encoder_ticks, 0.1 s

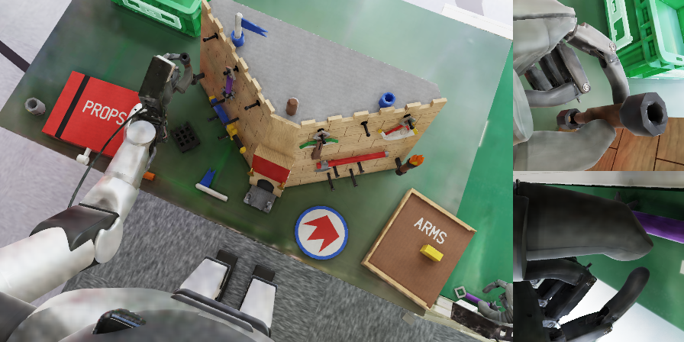R joints -13 -52 25 -45 55 0 -29, 315 -575 -17, -26 0 -97, 96 -11 -26, 26, tips 97 95 121, 80 150 119, 44 105 59, 26 112 67, 5 111 69. L joints -24 -3 10 -53 -15 7 -10, 555 283 148, 70 -69 -17, -71 -71 -3, 14, tips 46 -110 135, 37 -145 128, 12 -108 69, -7 -113 76, -29 -111 74. Camera 183 -33 974, 22 9 -97, 36 -93 0
1900,1454,2333,1537,2669,2053,1713,26,97,95,121,80,150,119,44,105,59,26,112,67,5,111,69,1773,2010,2156,1449,1881,2128,1932,14,46,-110,135,37,-145,128,12,-108,69,-7,-113,76,-29,-111,74

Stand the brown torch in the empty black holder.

1900,1454,2333,1537,2669,2053,1713,24,97,95,121,80,151,119,44,105,59,26,112,67,5,111,69,1767,2011,2157,1469,1881,2132,1917,0,46,-109,135,37,-145,128,12,-108,69,-7,-113,76,-29,-111,74
